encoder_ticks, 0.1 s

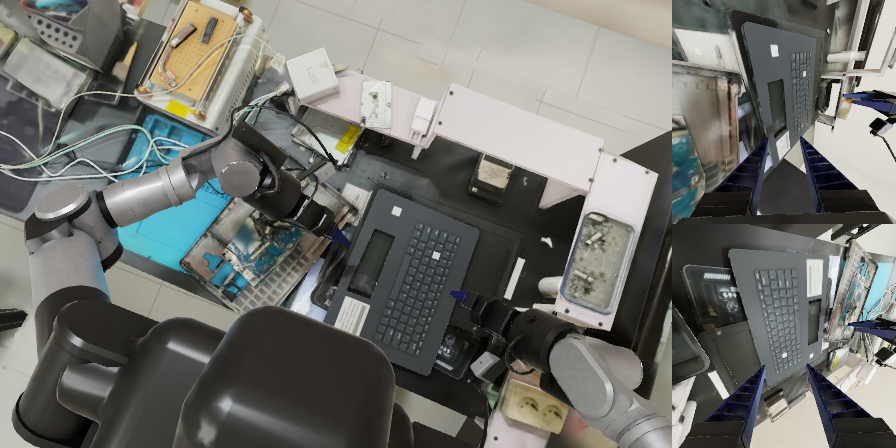R joints -31 -103 61 -124 65 -29 -74, 247 -257 145, 6 49 -87, 10 86 50, 60. L joints -32 45 -43 -99 93 59 67, 278 4 105, -10 -76 -64, -8 -64 77, 47. Camera 180 -25 1123, 12 5 -99, 35 -94 0
1695,876,2744,641,2784,1724,1204,60,1680,2563,1563,927,3108,2720,2811,47

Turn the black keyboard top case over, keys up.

1695,876,2744,641,2784,1724,1204,61,1684,2566,1572,917,3103,2725,2798,46
